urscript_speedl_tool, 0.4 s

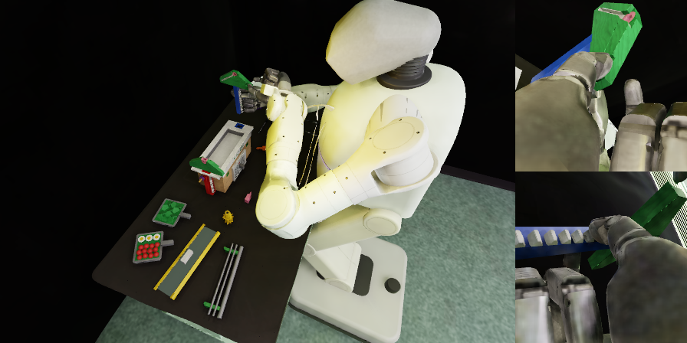R -71 593 891, -56 -40 -72, 83 -26 -50, 20, tips -30 -83 197, -27 -108 198, -15 -76 100, 4 -80 92, 22 -87 79. L -15 513 849, -86 0 51, 51 -13 85, 25, tips -33 87 194, -31 118 193, -12 79 98, 5 80 91, 24 86 80. Camera 863, 0 76 65, 100 0 0

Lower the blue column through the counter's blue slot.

speedl(in_tool([0.000, 0.000, 0.000, 0.00, 0.00, 0.00]), a=5) # right
rq_move(240) # right
set_thumb([0.000, 0.000, 0.000]) # right
set_index([0.000, 0.000, 0.000]) # right
set_middle([0.000, 0.000, 0.000]) # right
set_ring([0.000, 0.000, 0.000]) # right
set_little([0.000, 0.000, 0.000]) # right
speedl(in_tool([0.004, -0.002, 0.024, 0.00, 0.00, 0.01]), a=5) # left
rq_move(169) # left
set_thumb([-0.003, -0.006, 0.003]) # left
set_index([-0.003, 0.009, 0.003]) # left
set_middle([0.000, 0.000, 0.000]) # left
set_ring([0.000, 0.000, 0.000]) # left
set_little([0.000, 0.000, 0.000]) # left
